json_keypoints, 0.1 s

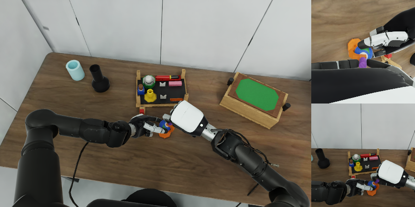R 362 -28 118, 9 38 -92, 21 89 39, 13, tips -53 137 168, -50 167 163, -39 119 98, -57 126 97, -77 128 95. L 363 -6 68, 9 -100 1, 80 6 -60, 44, tips 58 121 172, 54 187 164, 41 124 102, 57 127 101, 77 129 98. Camera 37 -9 846, 48 6 -88, 13 -99 0
{"right": {"points": [351.6, -74.0, 228.5, 358.7, -42.6, 111.7, 365.6, -13.0, 124.8], "thumb": [-53.1, 137.0, 167.6], "index": [-50.3, 166.7, 163.2], "middle": [-39.4, 119.3, 98.1], "ring": [-56.6, 125.6, 97.3], "little": [-76.6, 127.9, 94.6]}, "left": {"points": [352.1, 113.7, 66.3, 388.5, -3.8, 48.2, 337.3, -7.9, 87.0], "thumb": [58.5, 121.4, 171.7], "index": [54.1, 186.6, 164.0], "middle": [41.3, 124.1, 101.8], "ring": [56.7, 126.6, 100.5], "little": [77.2, 128.8, 98.1]}}

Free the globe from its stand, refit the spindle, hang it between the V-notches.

{"right": {"points": [350.9, -79.7, 241.0, 359.2, -42.7, 126.7, 363.3, -24.8, 134.5]}, "left": {"points": [353.6, 114.7, 66.3, 373.2, -4.0, 61.4, 357.2, -5.5, 73.4], "thumb": [58.6, 120.6, 171.7], "index": [54.0, 186.5, 164.0]}}
